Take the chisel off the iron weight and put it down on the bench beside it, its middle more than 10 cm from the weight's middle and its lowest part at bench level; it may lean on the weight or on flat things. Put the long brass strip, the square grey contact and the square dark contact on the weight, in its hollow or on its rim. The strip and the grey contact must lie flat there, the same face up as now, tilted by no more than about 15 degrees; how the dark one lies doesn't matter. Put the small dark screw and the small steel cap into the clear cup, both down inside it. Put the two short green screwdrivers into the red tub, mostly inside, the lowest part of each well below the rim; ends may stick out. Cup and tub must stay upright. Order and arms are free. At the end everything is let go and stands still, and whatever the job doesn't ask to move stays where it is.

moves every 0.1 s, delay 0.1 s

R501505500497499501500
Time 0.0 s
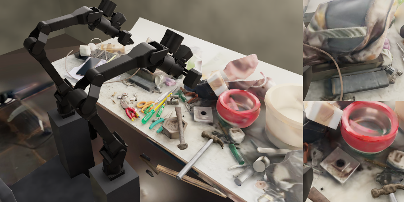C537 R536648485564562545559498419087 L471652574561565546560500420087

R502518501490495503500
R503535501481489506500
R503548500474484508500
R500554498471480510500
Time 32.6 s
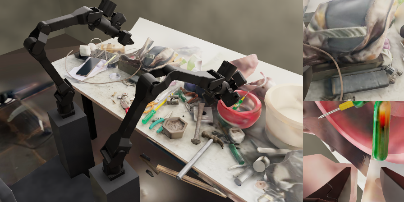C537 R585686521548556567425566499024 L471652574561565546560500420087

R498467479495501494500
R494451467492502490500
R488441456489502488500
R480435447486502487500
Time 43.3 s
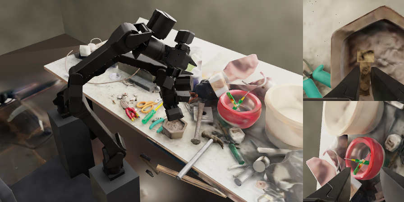C537 R534622454579557524460577449024 L523705491520598503517500401008

hold
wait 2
L501504500
L502509500
L501508500
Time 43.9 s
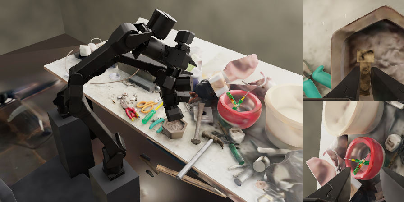C537 R534622454579557524460577449024 L523706491520598503517499401008

L501508500
L500507500
L500507499
L500507500
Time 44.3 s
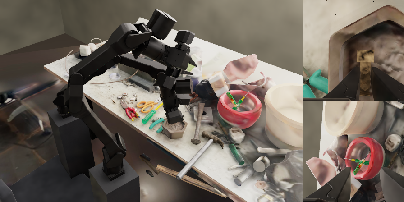C537 R534622454579557524460577449024 L524709491520598503517500401008

L500506500
L499505500500500501514
L499502500500500501514
L500500500500500500513
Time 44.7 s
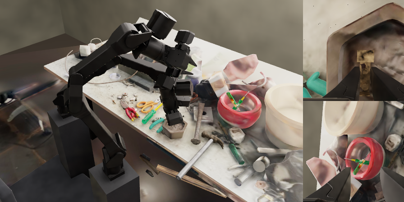C537 R534622454579557524460577449024 L523710491520598503517500401016

hold
hold
hold
hold
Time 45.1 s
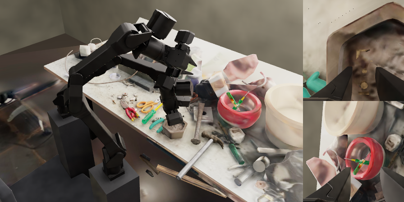C537 R534622454579557524460577449024 L523711491520598503517500401020

L500494500
L500489501
L500484500500500500521
L500484500500500500521
L500492500500501500509
